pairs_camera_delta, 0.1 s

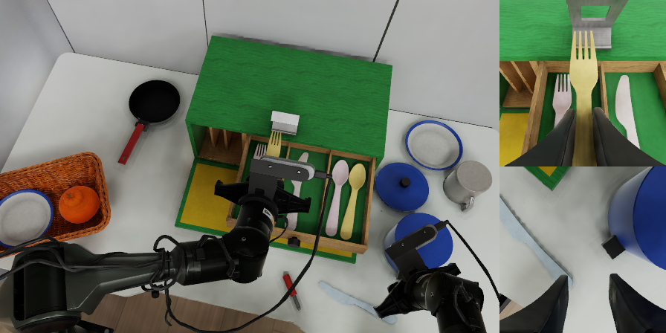R 297 232 854, 2 20 98, 88 -46 8, 34. L 35 15 816, 18 -49 85, 98 19 -10, 13. Camera 990, 0 -42 -91

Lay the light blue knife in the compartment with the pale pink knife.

R: position x=-10 y=+24 z=+11 rotation rx=-1.2 ry=-6.3 rz=-6.0 grip=+1 | L: position x=+0 y=+0 z=+0 rotation rx=+0.1 ry=+0.0 rz=+0.0 grip=-13
